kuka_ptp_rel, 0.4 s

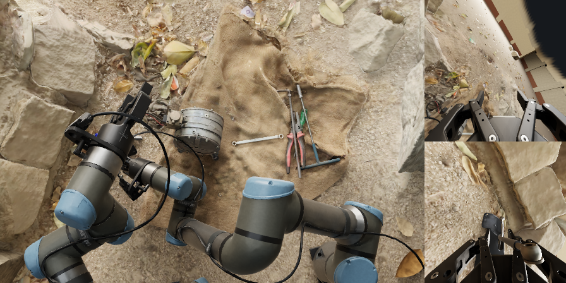R joints -28 -141 -98 28 83 -63, 533 336 66, 51 71 -49, 59 12 80, 46. L joints -75 -80 -106 -29 46 -33, 601 137 538, 77 -51 -39, 0 -61 79, 80. Camera 352 33 1439, 11 -3 -99, -25 -97 0

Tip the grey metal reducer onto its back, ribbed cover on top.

R: PTP_REL {A1 0.64, A2 6.75, A3 -9.18, A4 2.39, A5 -0.56, A6 0.34}
R: GRIP(46.4)
L: GRIP(79.9)
